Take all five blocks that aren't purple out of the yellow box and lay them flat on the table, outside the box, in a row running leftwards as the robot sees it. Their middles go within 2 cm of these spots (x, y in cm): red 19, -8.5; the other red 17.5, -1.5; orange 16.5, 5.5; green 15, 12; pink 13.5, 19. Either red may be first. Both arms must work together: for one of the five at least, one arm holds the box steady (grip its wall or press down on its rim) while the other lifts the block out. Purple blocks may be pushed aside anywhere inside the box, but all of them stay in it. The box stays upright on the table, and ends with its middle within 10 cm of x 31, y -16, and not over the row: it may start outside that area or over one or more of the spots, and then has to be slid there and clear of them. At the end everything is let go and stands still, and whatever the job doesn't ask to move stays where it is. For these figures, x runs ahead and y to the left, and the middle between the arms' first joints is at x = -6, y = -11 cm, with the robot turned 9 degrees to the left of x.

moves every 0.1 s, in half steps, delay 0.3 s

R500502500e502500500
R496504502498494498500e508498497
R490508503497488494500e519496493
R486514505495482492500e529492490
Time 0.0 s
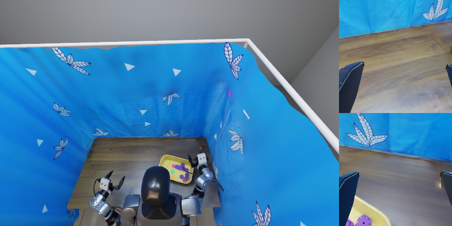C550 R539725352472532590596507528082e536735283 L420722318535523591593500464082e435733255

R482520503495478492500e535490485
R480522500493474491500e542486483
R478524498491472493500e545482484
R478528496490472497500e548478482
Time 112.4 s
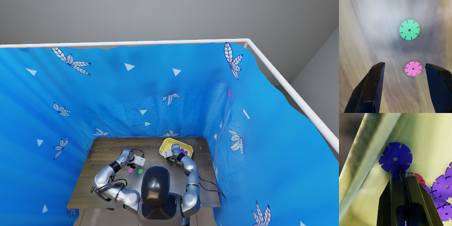C550 R508765358501600498490502599002e527701320 L438745338511599497473500404040e413687300

R498430504498484502531
R498430504498484504524
R498454502498490504513
R494476500498494504500
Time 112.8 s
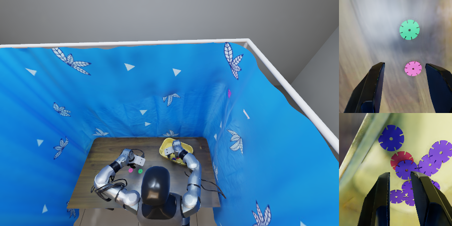C550 R510754360502600499483501599025e531695321 L438745338511599497473500404040e413687300

R492490497
R492492499
R492492501
R494492502
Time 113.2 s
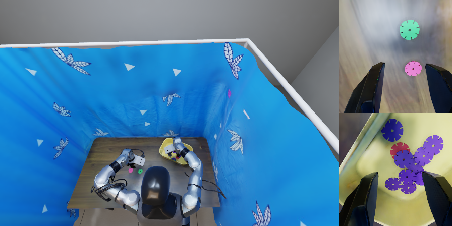C550 R511747360501600498478503597043e532691321 L438745338511599497473500404040e413687300

R494492502
R492492501
R494492502
R494492502
R492492501
R494492502
R494492502
R492492501
R494492502
R494492502
R492492501
R494492502
R494492502
R494492502
R494492502
R494492502
R494492502
R494492502
R496494502
R498496502
hold
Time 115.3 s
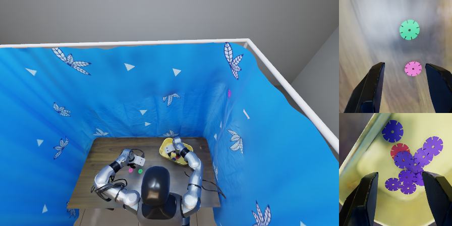C550 R510747360501600498477502597043e532691321 L438745338511599497473500404040e413687300

hold
R500508502502488498500
R502518502502476496500
R506528504502468494500
R510534505502466494500
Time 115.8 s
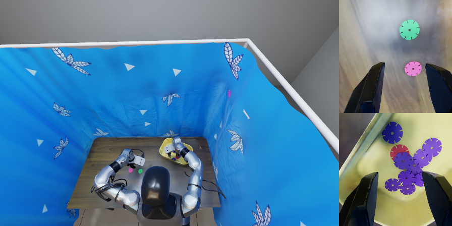C550 R510746360500600498476502597043e532691321 L438745338511599497473500404040e413687300

R510534503502466494500
R510534503502466494500
R510534503502468494500
R510536503502472494500
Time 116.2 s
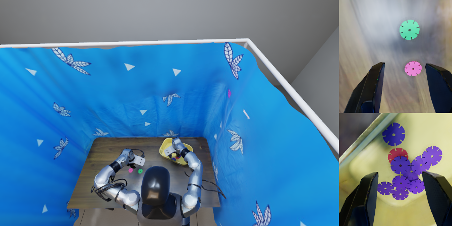C550 R509750361501600499460502591043e532693321 L438745338511599497473500404040e413687300

R510554501502482494500
R508574501502488496500
R508558501502494496500
R512534503
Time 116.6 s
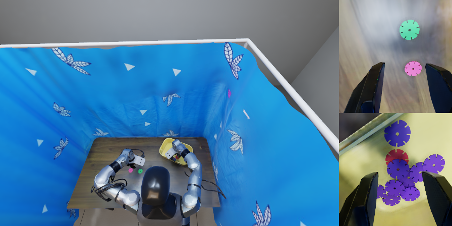C550 R510756361503600501444501583043e531695321 L438745338511599497473500404040e413687300

R512520503
R508522495498500496500
R509522489
R509520487496500496500
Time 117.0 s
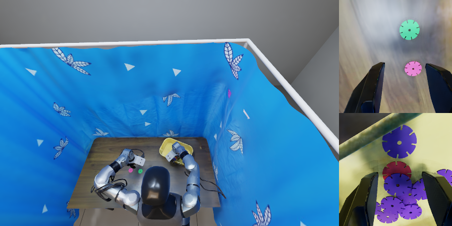C550 R510764361503600502441500581043e528700321 L438745338511599497473500404040e413687300

R507518489
R507516491496498496494
R505516488496498498494
R505516488496498496490
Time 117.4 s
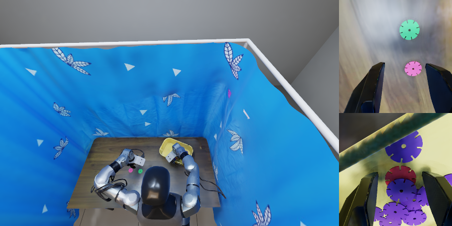C550 R511766361503600502442501581043e528701320 L438745338511599497473500404040e413687300

R505516486496498496493
R509518487496500496491
R507518487496498498494
R507518487496498498494
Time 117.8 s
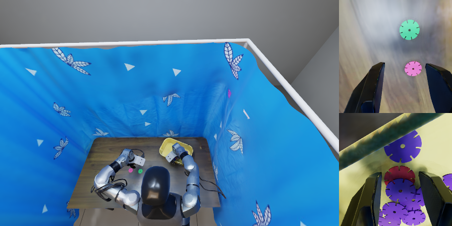C550 R510766361503600502442500581035e527701320 L438745338511599497473500404040e413687300

R507518487496498496495
R509518487496500496500
R509518487494500496506
R507518487494498498500
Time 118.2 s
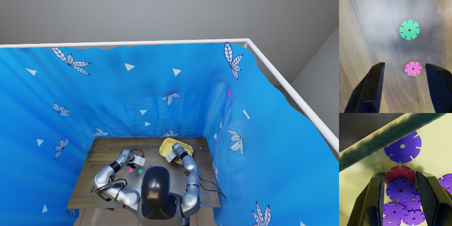C550 R510766361503600502442500581030e528701320 L438745338511599497473500404040e413687300

R505500492496500498500
R500482498500502498500
R498484498496516504500
R494490498493530513500
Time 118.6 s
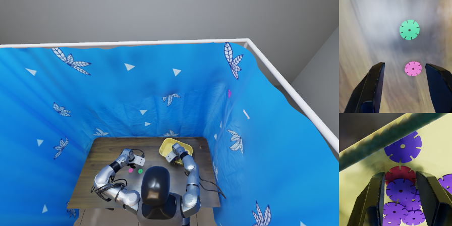C550 R510766361503600502441500581030e528701320 L438745338511599497473500404040e413687300

R494498498488540519500
R496502496486542521500
R498504498488542523500
R494504498490542525500
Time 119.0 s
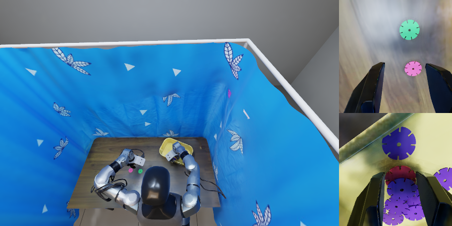C550 R510764361499600499450500586030e528700321 L438745338511599497473500404040e413687300

R492502497492540527500
R494502500492540527500
R492502499494536530500
R486502499495534532500
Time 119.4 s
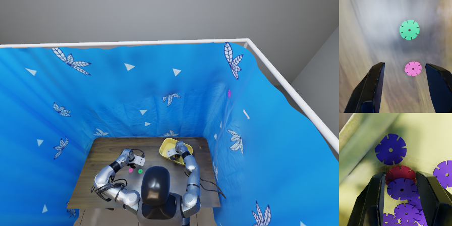C550 R509763361485599495473501596030e529702320 L438745338511599497473500404040e413687300

R488500501497532534500
R482498503497528536500
R478498504500524530500
R475498506500522522500
